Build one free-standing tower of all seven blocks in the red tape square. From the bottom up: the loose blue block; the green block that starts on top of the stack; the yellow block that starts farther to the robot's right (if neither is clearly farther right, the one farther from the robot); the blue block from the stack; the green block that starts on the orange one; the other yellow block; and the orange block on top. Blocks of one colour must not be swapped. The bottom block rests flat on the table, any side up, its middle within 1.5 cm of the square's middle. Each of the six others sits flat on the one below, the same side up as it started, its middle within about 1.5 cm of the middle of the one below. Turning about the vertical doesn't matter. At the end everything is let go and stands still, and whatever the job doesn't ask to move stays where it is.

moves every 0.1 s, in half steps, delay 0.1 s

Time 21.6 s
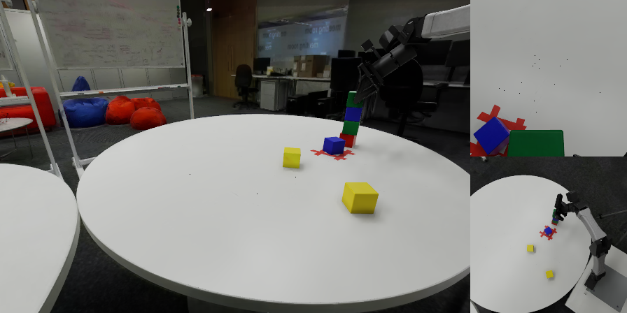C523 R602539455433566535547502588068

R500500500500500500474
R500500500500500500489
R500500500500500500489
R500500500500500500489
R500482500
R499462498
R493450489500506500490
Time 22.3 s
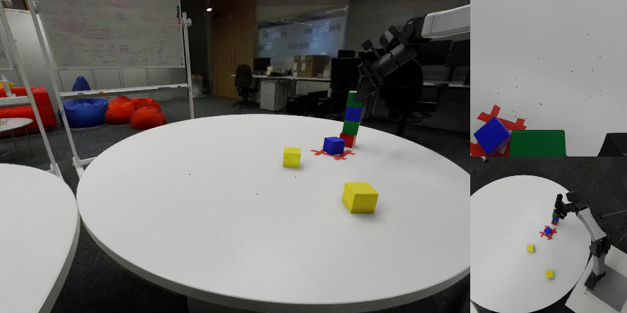C523 R601539455433566534547502588047

R487440474501512502490
R470444450501524502490
R458436428502534501490
R458426437509532502490
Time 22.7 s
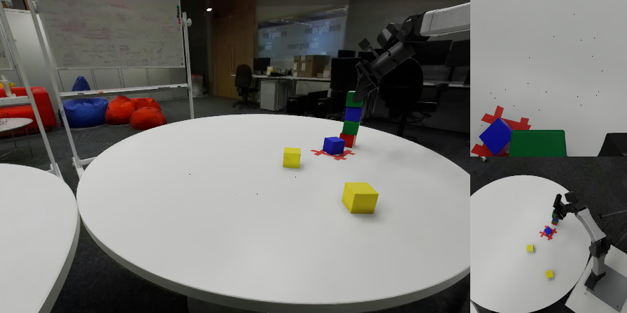C523 R599538451437569535553505584047

R455438448514540505490
R459458461518548504490
R479474477514542505490
R482488486514546505490
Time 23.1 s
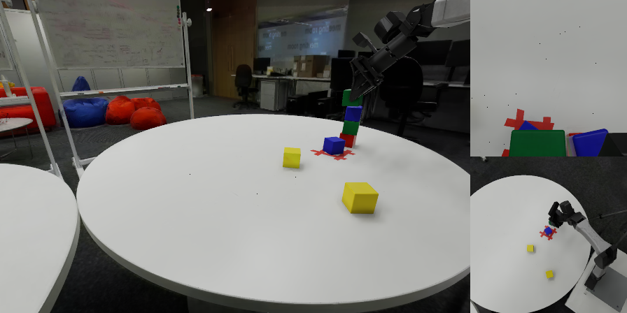C523 R591536439445571544565504575047

R476496494516550506490
R478514494518558504490
R474524495516560506490
R482498509519546507490
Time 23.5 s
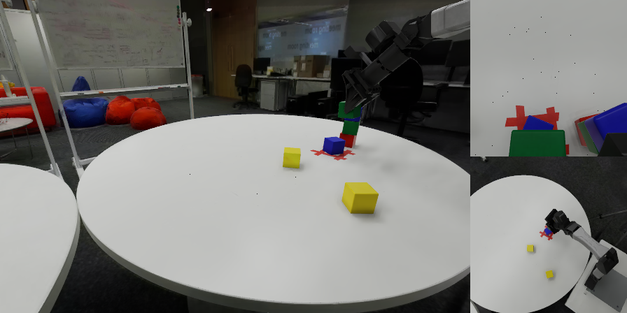C523 R587546433458573554580502560047

R494494522519542509490
R501488533522538511490
R501498533519536509490
R497508521514530507490
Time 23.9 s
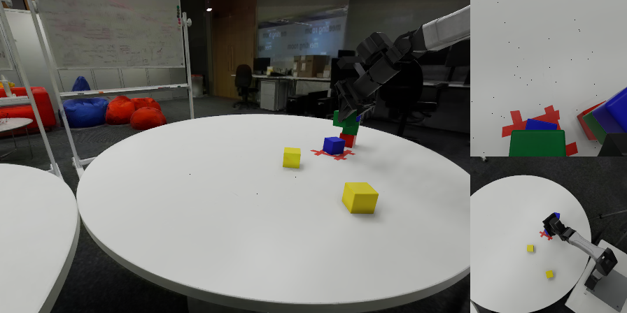C523 R585551433469571563590499544047

R492502517512522505490
R494504518510518506490
R498504517507514504490
R500506516507512504490
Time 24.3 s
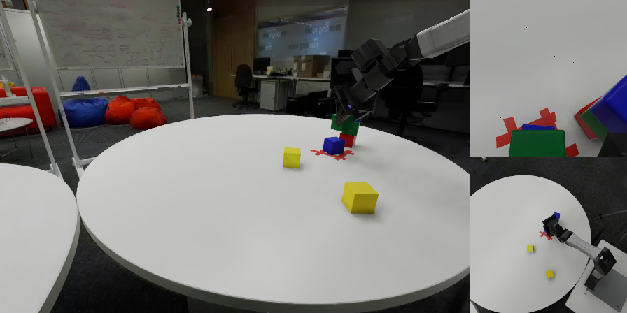C523 R584555435476569568594499535047

R500506515507510502490
R499506513505510503490
R499506513505510503490
R497504511505508503490
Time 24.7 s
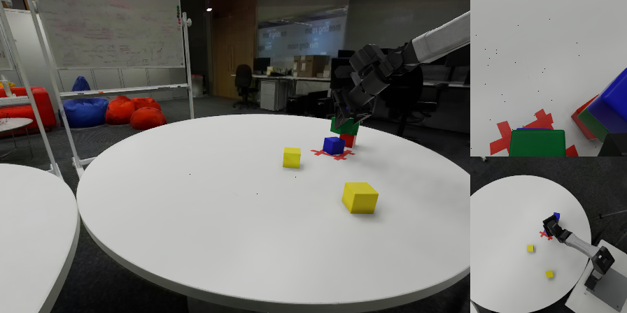C523 R584558436479569570595499530047

R496498509505506503490
R495494505505504503490
R497490505505502503490
R497488505505500503490
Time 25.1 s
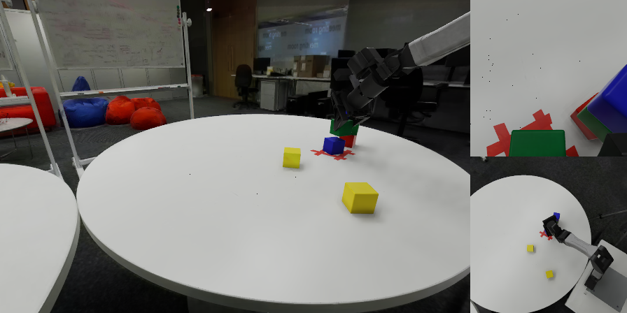C523 R584559437481569570596499527047

R497488505
R497490503
R499490502
R499490502
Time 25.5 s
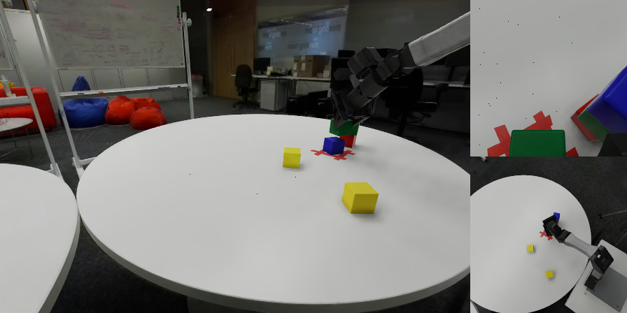C523 R584559437481568571596499527047

R498490501
R498490501
R500492500
R500492500
R500492500
R500492500
R500492500
R500492500
R500492500
R500492500
R500494500
hold
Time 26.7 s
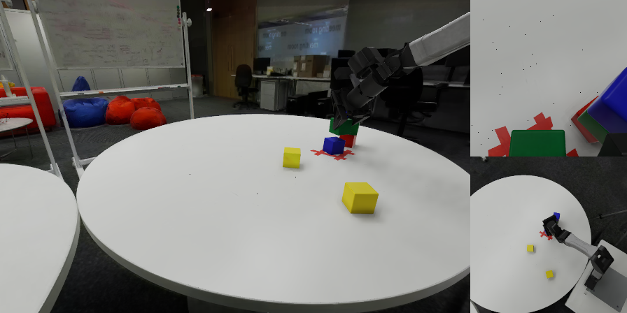C523 R584558437480567572596499527047

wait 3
R492510502
R486518504
R483522507
R486524508
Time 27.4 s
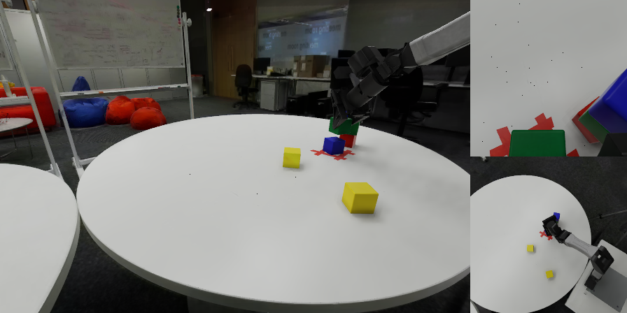C523 R583558437480567572596499528047

R490530509
R494538510
R496544507
R497544505
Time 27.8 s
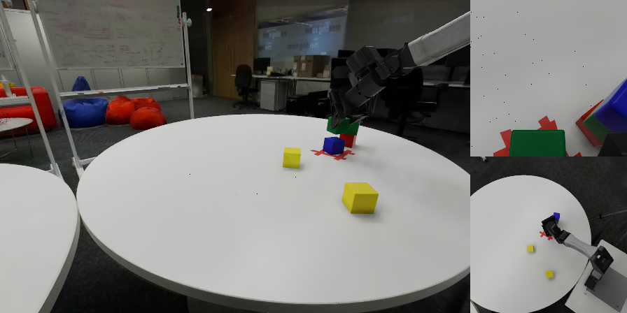C523 R582558438479565573596500528047

R499546502
R499550502
R499548502495502497490
R500544500495502497490
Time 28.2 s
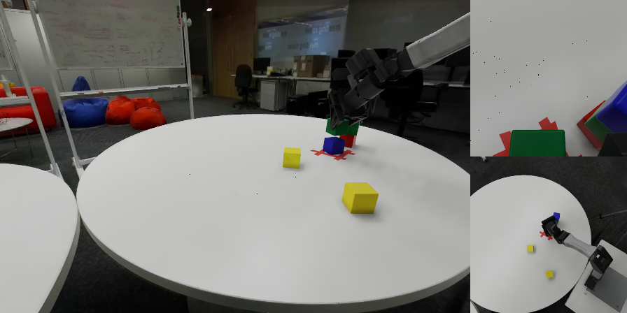C523 R582559438479565573596500528047

R500540500495502497490
R500536500495502497490
R500534500495502497490
R500534500495502497490
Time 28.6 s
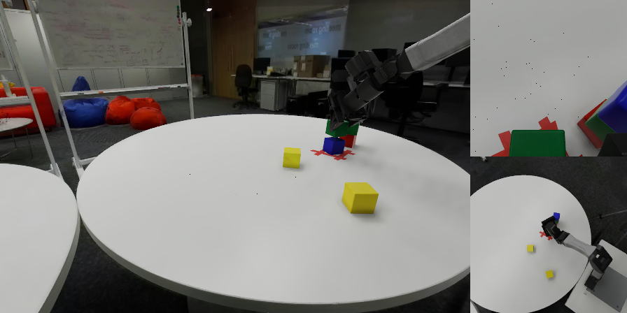C523 R581560438479565574596499528047

R499532498493502498490
R501522498
R502508499
R501506498
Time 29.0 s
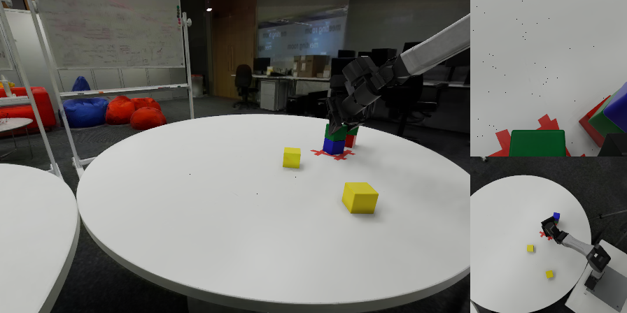C523 R581564438480566573596499527047

R501504498
R501504498
R501504498
R501504498
R501504498
R501504498
R501504498
R501504498
R501504498
R501504498499500498528
R501504496500500500528
R502502493500500500523
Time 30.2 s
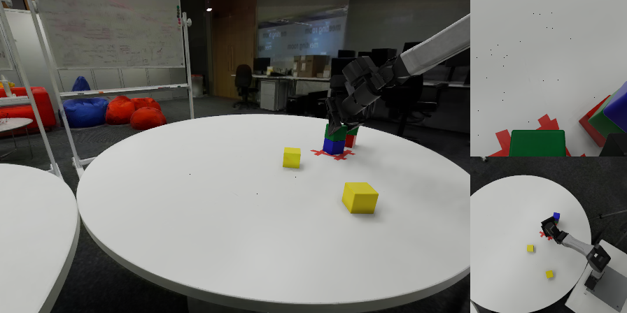C523 R581564438481566572596499527062

R504496491
R507488473
R510480458
R512466437503496503500
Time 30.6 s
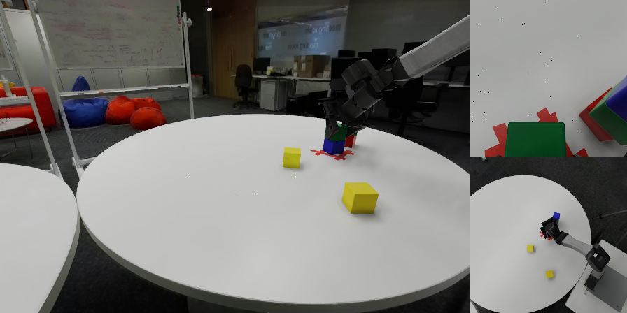C523 R583568436482569570596498527074

R512444428507494504500
R496434433510480508500
R480440439508468508500
R463458448505456505500
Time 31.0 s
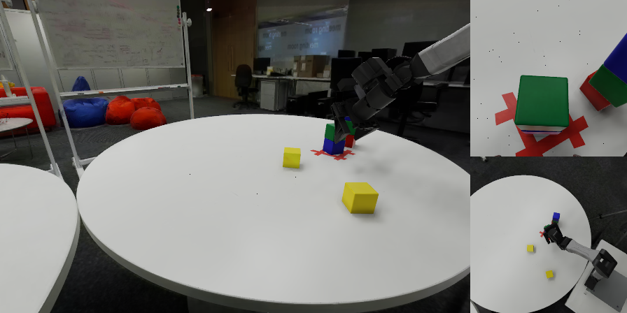C523 R584565424478569569595498532074

R452474451501448502500
R446480454501442502500
R443480457501440502500
R443480464501438502500
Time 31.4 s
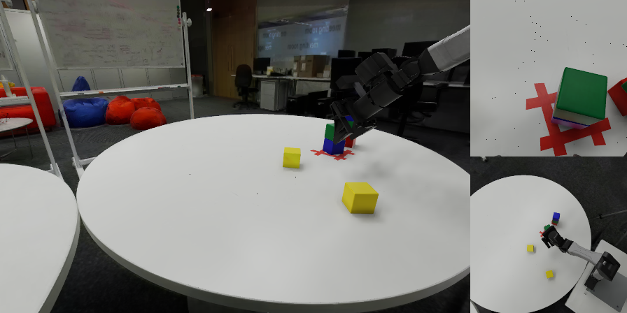C523 R578563418464571561586499552074

R438480469502438501500
R434478476503438503500
R427478484503438503500
R427480484503438503500
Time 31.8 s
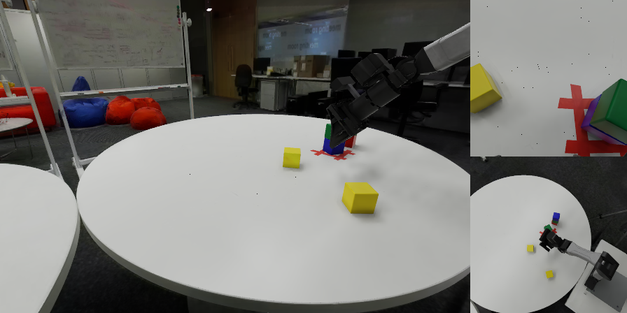C523 R571564413450573547569501573074

R427482484503438503500
R447482487503452503500
R451482488503458503500
R456482489505462503500
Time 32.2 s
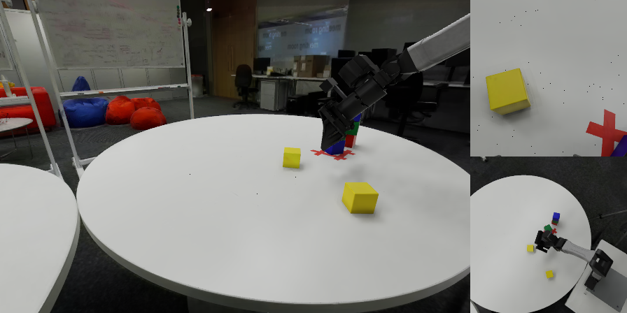C523 R562565411440573532549502587074

R455482493505464503500
R457482493505468505500
R467480494505476505500
R474480497505480505500
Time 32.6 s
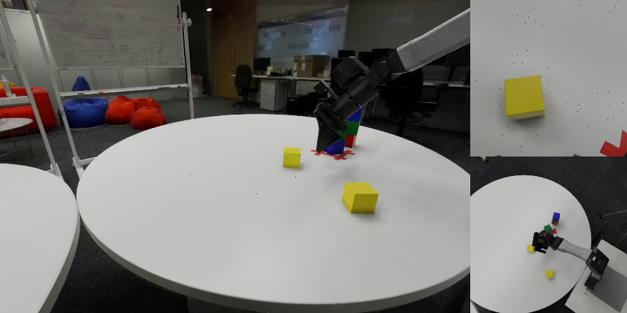C523 R557566410437574523536502593074

R473478499505482505500
R469478500505482505500
R467478501505484505500
R468478498503484505500
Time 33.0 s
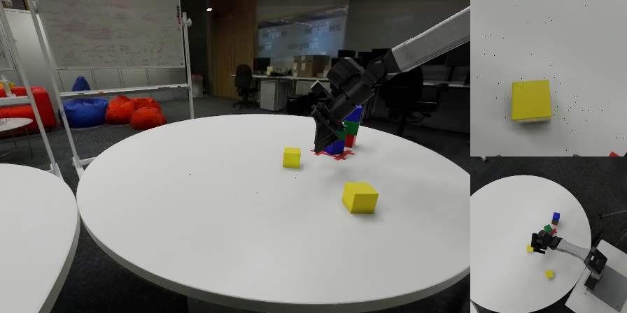C523 R555566410436575518530502595074

R475478498503486505500
R482478501504490507500
R488478501506492507500
R488478503506494507500
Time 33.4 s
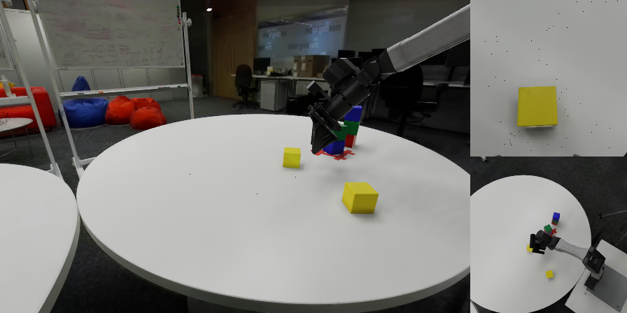C523 R553566409435575515526503596074

R488478503506494507500
R488478503506494507500
R489480505506496507500
R491480505505496505500
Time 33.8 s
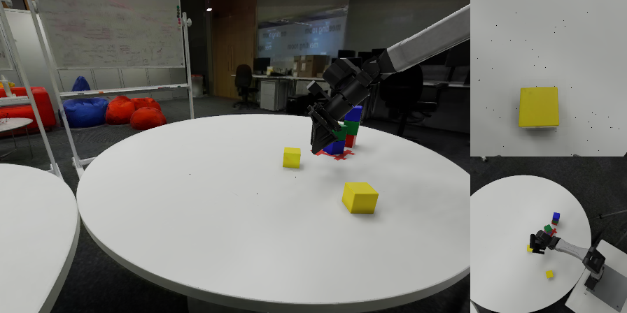C523 R552566409435574515525503597074

R491480506505498505500
R491482506505500505500
R495484505
R497488503
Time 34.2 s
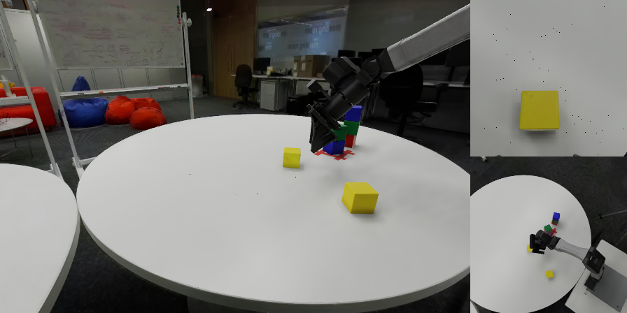C523 R551565409434574514524502597074

R499488502
R499490502
R499492502
R501494502
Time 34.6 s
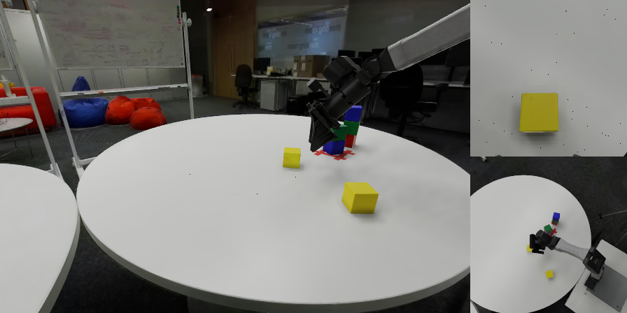C523 R551564409433573515523501597074

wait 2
R502504499
R502504499
R502504499
R502504499
R502504499
R502504499
R502504499
R486518504
R471534508
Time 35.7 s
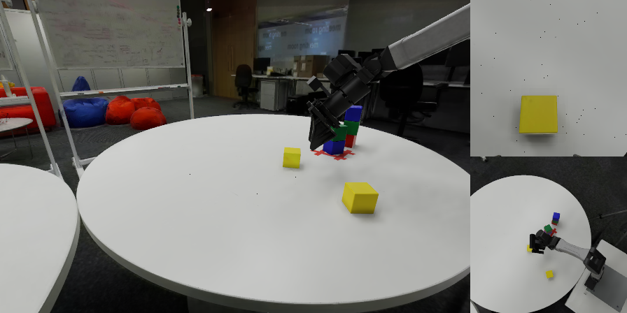C523 R551563410433572516524501597074

R457546511
R452558515
R460562515
R469554515
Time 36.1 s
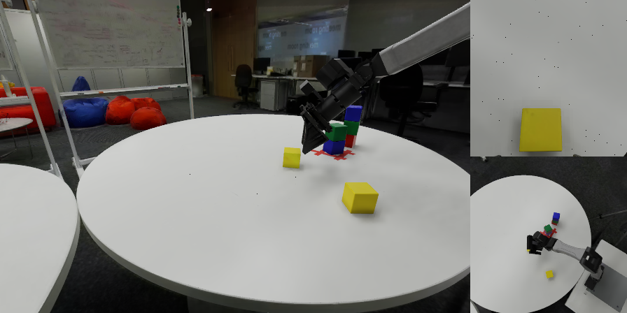C523 R545567410432572516523501597074

R475542515
R479530516
R481528513
R482530511
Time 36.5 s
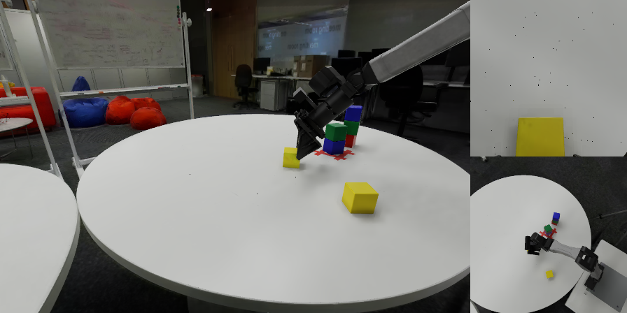C523 R542571411432572516523501597074

R482536509
R484540509
R486540508
R489536507
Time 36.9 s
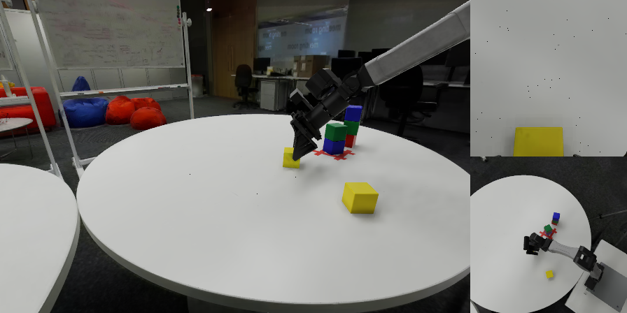C523 R540572412432571516524500597074

R493530506
R495526505
R495526505
R495526503
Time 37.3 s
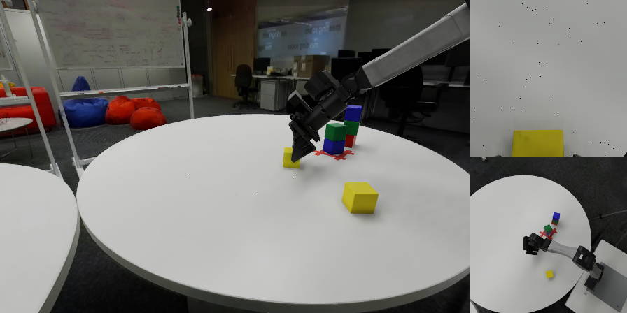C523 R539573412432572516524500597074

R497524503
R500516500
R500506500
hold
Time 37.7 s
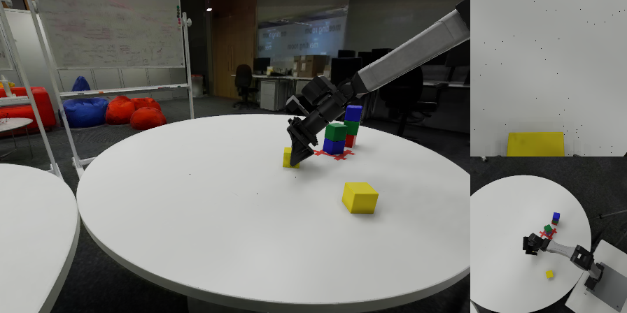C523 R539577412433573516524501597074

R500496500
hold
hold
hold
R500498500500500500461
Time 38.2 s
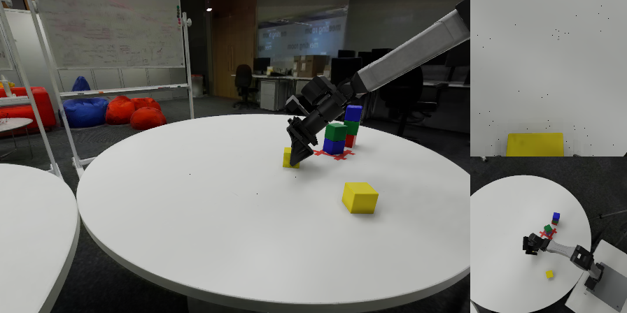C523 R538577413433573516524501597074

R500498500500500500461
R500498500500500500474
R502498499500500500489
R500498500500500500489
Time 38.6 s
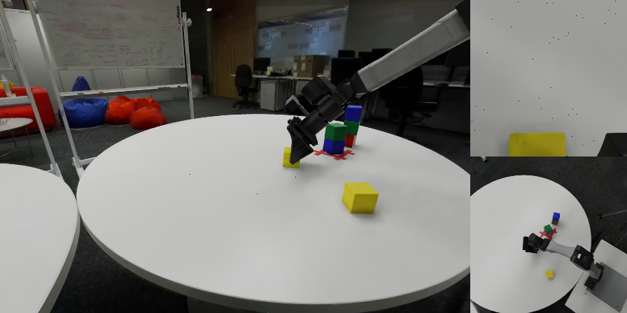C523 R538577413433573516524501597046

R500498500500500500489
R500480500
R502462499
R509442504500508500490
R514426507500514500490
R531406515501528502490
R541386522503540503490
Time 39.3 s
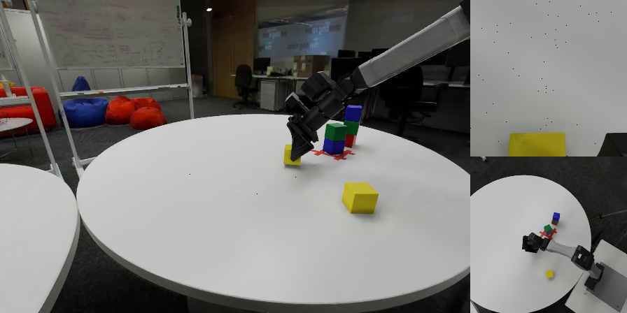C523 R539574413435574517527502596046

R549382528503548505490
R557390535503552503490
R564406539502554501490
R570422537500556500490
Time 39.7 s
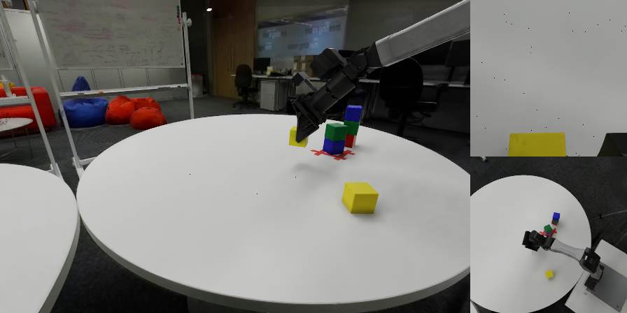C523 R544559416439573531546501589046

R575434534500556500490
R577438533498556501490
R580438537501556502490
R581440538501556502490
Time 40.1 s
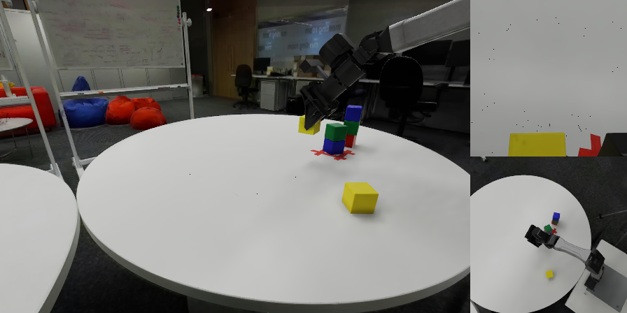C523 R553552421450574545567500574046

R586446541502556501490
R588452543502556501490
R568460529502542501490
R565468526502536501490
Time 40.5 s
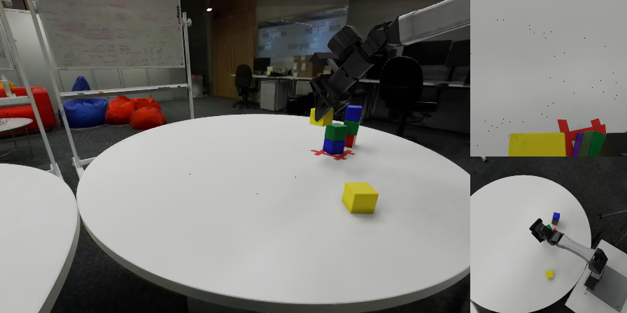C523 R564548427464574556584500554046

R558474522505530503490
R556474522505528503490
R555476520505526503490
R543482513502520501490
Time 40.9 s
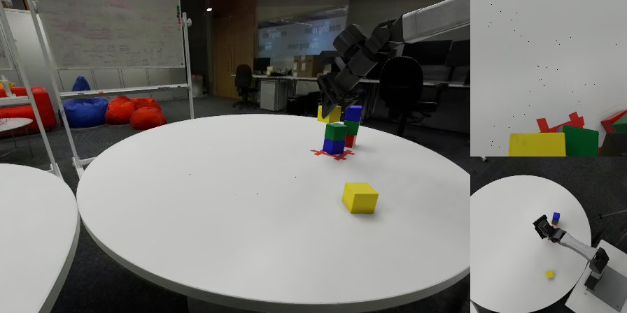C523 R571547432472574562591499542046

R537488507502516501490
R534490503502512499490
R534492503502512499490
R536494503502512499490
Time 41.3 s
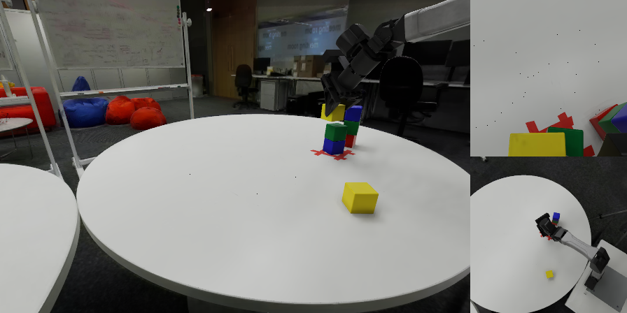C523 R574546434476573564594499535046

R536494505500512500490
R534494503500510500490
R530492502502508501490
R525492500502506501490
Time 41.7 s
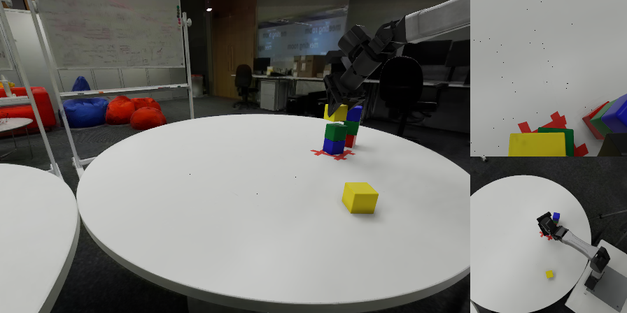C523 R577547435479574565595499531046

R520492497
R516488498
R514484498
R515484500
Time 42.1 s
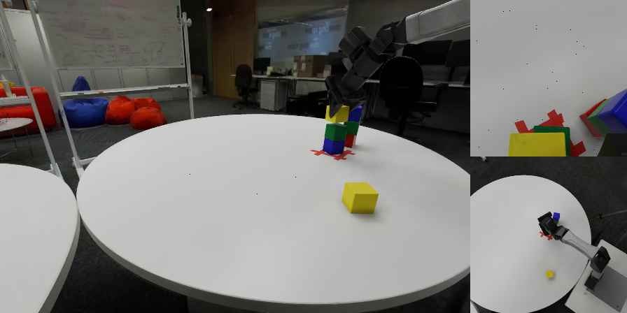C523 R579548435480574564595499531046

R511486501
R507490502
R502498501
hold
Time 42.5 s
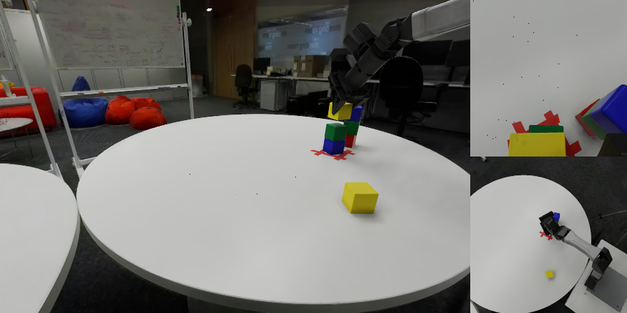C523 R580545435480573566596499529046

R498504501
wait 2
R503506512
R508510521
R506510521
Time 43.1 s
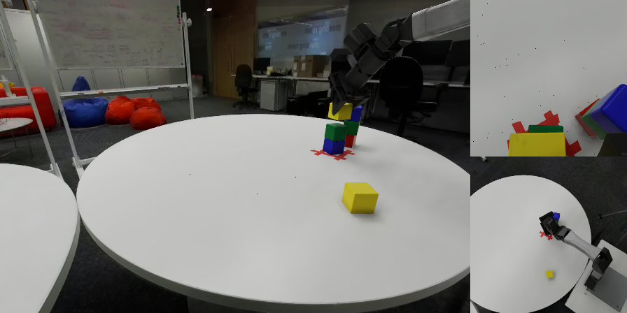C523 R581545435481572566596500529046

R503520520
R496528516
R493534512
R494542508495496497490
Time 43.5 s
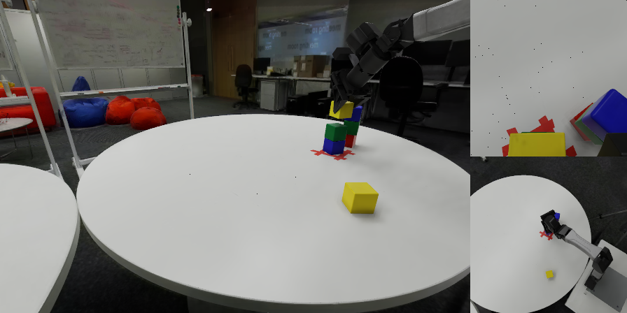C523 R582545438481571568596500527046

R497548503493496496490
R496548501493494496490
R496546501493494496490
R496544501493496496490
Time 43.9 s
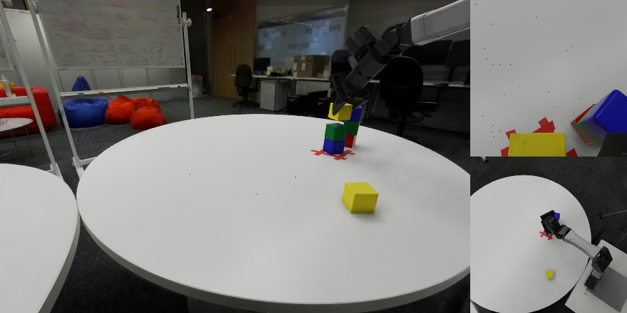C523 R582547438481571568596500527046

R494540502495496497490
R496536501495496497490
R496534499493494496490
R496528499493494496490
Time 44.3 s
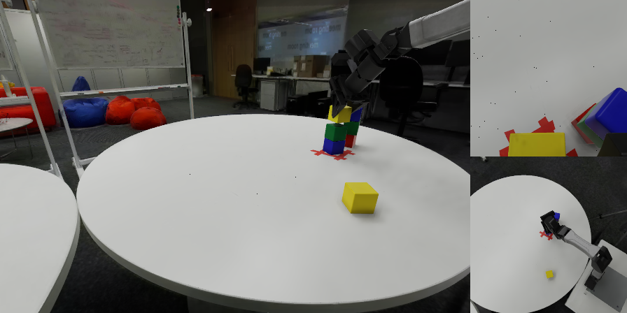C523 R582549438481571568596500527046

R494526502495496497490
R494526502495496497490
R496524501495496497490
R496516499496496499490
